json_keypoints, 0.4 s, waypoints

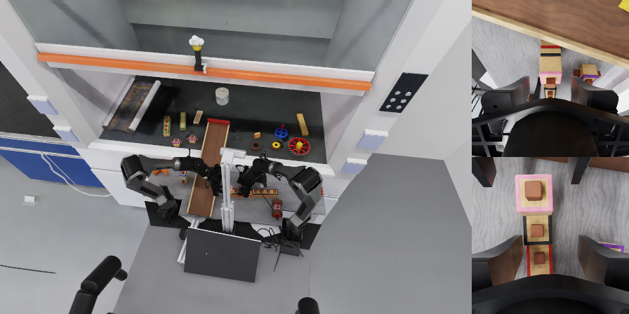R 145 -19 -11, -6 41 -91, 99 14 0, 58. L 121 44 25, 8 -58 -81, 98 18 -4, 57. Camera -461 -101 1108, 57 10 -82, 17 -98 1
{"right": {"points": [152.2, -67.5, 98.4, 106.2, -24.5, -10.9, 183.3, -13.2, -11.2]}, "left": {"points": [112.0, 112.9, 122.6, 159.5, 51.0, 23.5, 83.4, 36.6, 26.3]}}

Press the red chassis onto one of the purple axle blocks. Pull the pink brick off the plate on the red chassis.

{"right": {"points": [143.4, -69.0, 100.3, 91.2, -27.5, -6.7, 167.0, -13.9, -10.6]}, "left": {"points": [112.1, 112.9, 122.5, 159.4, 51.1, 23.4, 83.5, 36.7, 26.3]}}
